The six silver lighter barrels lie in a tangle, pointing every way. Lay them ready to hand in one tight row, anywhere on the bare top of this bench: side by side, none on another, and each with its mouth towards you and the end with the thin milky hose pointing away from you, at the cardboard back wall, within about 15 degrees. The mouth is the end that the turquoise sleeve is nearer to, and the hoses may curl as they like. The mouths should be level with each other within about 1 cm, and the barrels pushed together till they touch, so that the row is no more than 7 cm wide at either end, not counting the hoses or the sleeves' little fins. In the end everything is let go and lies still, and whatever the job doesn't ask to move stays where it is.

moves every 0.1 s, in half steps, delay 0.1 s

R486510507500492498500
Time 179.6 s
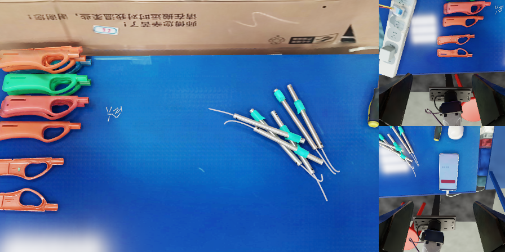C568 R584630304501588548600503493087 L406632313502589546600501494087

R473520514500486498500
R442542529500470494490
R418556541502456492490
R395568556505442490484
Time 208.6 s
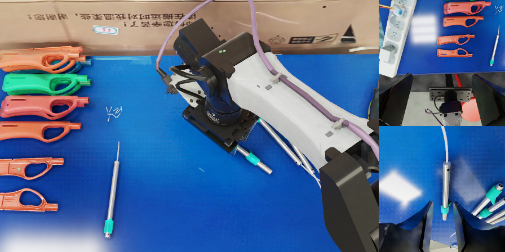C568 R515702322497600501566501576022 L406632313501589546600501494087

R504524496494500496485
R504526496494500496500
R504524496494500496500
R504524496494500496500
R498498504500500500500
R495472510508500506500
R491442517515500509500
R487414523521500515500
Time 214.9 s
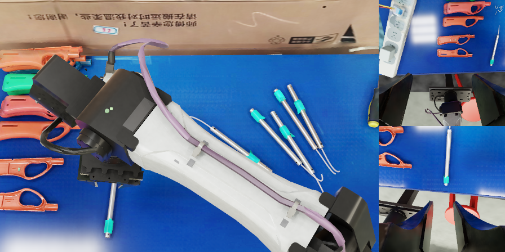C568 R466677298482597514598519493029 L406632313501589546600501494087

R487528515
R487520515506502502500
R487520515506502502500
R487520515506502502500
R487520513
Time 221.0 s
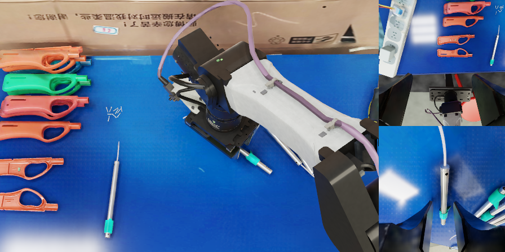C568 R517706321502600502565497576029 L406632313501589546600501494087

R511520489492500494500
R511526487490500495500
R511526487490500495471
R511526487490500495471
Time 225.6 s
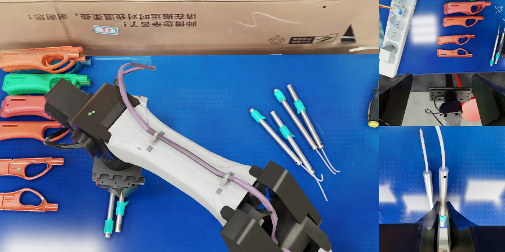C568 R468706301498600503600502491008 L406632313501589546600501494087

R507494490494502496493
R507494490494502496493
R507494490494502496493
R507494490494502496493
R507494490494502496493
R505496490494502498493
R506496492
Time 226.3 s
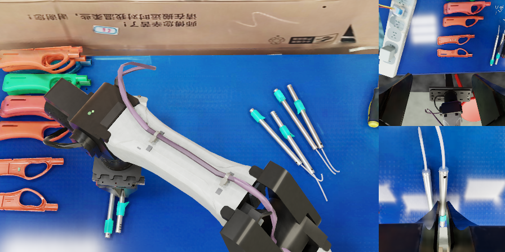C568 R468705301498600502600502491008 L406632313501589546600501494087

R506498492
R506498492
R506498492
R501504482496500496493
R497508474496498496493
R501514476494498494493
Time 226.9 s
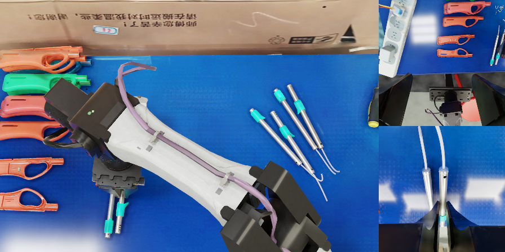C568 R468705300498600502600502491008 L406632313501589546600501494087

R503520478494498492493
R507522480494498492493
R507520484494498492493
R505516486496500494514
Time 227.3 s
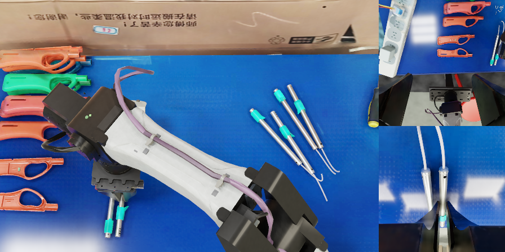C568 R468707299499600501600501491008 L406632313501589546600501494087

R505514486496500494510
R507514486496500494508
R507516486496498494500
R507516486496498494500
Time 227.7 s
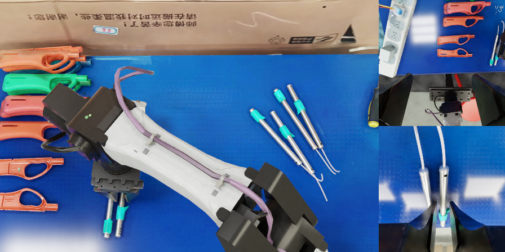C568 R468707299499600500600501491018 L406632313501589546600501494087

R507516486496498494500
R501490490498498498500
R496466492502498504500
R492440496507498510500
R486414503511498515500
R499398512513494519500
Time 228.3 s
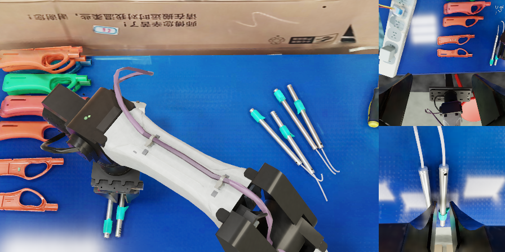C568 R468707299499600500600501491018 L406632313501589546600501494087

R513384519517490521500
R544390538519480521500
R565404556521472519500
R593418581525462519500
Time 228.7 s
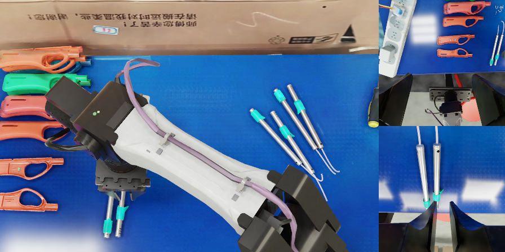C568 R472697299496600503600504496018 L406632313501589546600501494087

R607424592529456516500
R613422592533448514506
R610416594539444514506
R610416594541440512506
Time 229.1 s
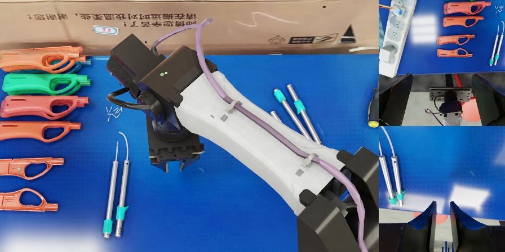C568 R492691310493600507599506512021 L406632313501589546600501494087

R616418594543440508500
R620422595542440502500
R620424593542442500500
R607428586540446496505
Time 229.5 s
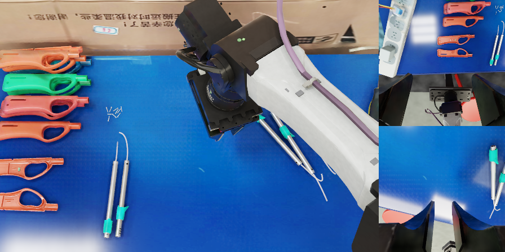C568 R512683322490598516593504536025 L406632313501589546600501494087

R597432577538450494505
R565460558530458494500
R545484546520466493500
R522500533514476495500
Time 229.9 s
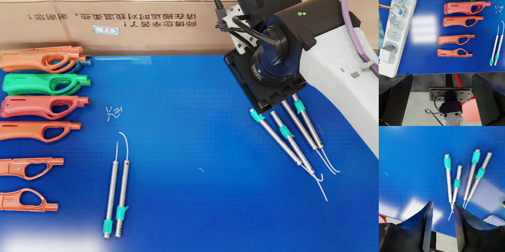C568 R527680331490597521585497553029 L406632313501589546600501494087

R509510526510484497500
R503508522508490500500
R499508520508494500500
R499502520508496500500
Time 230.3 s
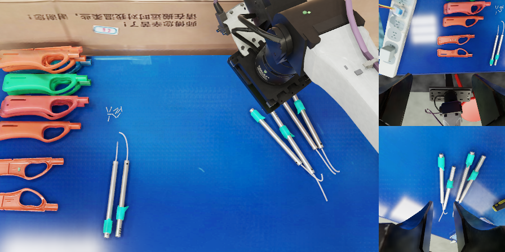C568 R529681332490597521581496559029 L406632313501589546600501494087

R499498520510496501500
R499496520510498501500
R499494520510498501500
R499494520510498501500
R499494520510498501500
R499494520510498501500
R499494520510498501500
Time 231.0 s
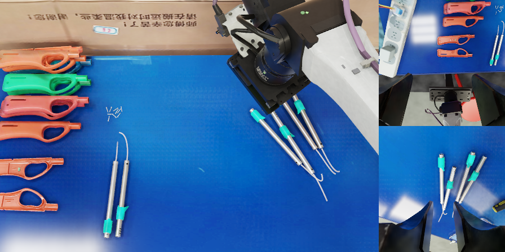C568 R529682333490597520581496559029 L406632313501589546600501494087

R499494518508498502500
R501496514508498502500
R502496508
R502496506
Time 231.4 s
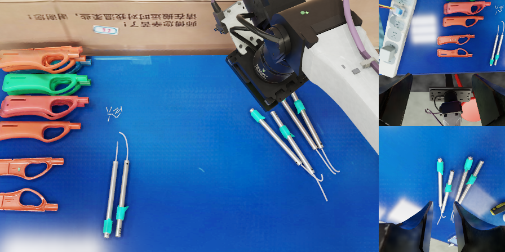C568 R529682334489597523580495560029 L406632313501589546600501494087

R504494504
R504492504
R504494504
R504494502
R504494502
R504492502
R504492502
R504492502
R504492502
R504492502
R504492502
R502510500498502498495
R500526498492502496495
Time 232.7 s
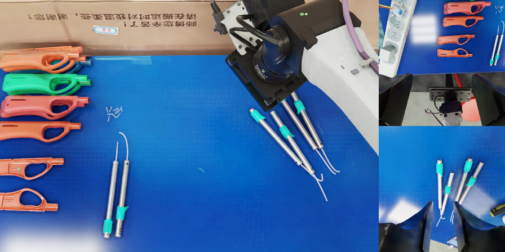C568 R529682335489597523580494560029 L406632313501589546600501494087

R502554494486502495500
R502582492477502491500
R505594488475502489500
R505594484475502489500
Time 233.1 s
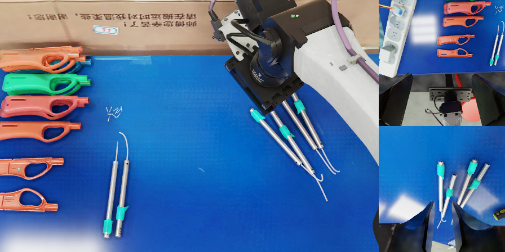C568 R529690334492598517580496560025 L406632313501589546600501494087

R505576484479502491500
R505566484481502491500
R507556484484502493500
R505548484486502493500
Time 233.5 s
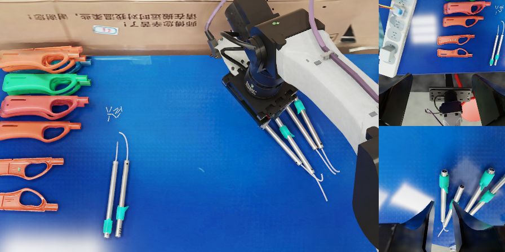C568 R530701332496600507580499561025 L406632313501589546600501494087

R505538486488502495500
R505534486488502495500
R505534486488502495500
R505534486488502495500
